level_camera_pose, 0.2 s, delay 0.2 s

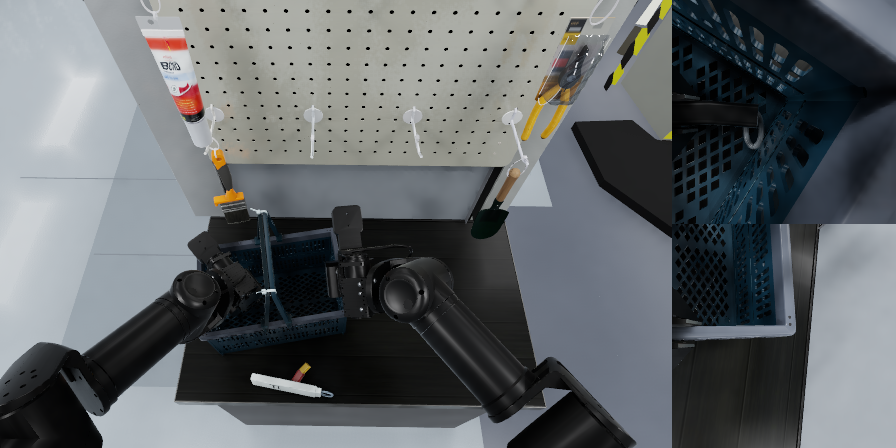R 10 802 376, -11 85 51, 98 0 20, 11. L -204 921 354, -7 98 17, 72 -7 69, 20. Camera 950, 0 86 52, 100 0 0
R503700344489585551598500520011 L449730339493598517572493569020

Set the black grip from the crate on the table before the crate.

R503700344489585551598500520000 L447709335494594534573481565000
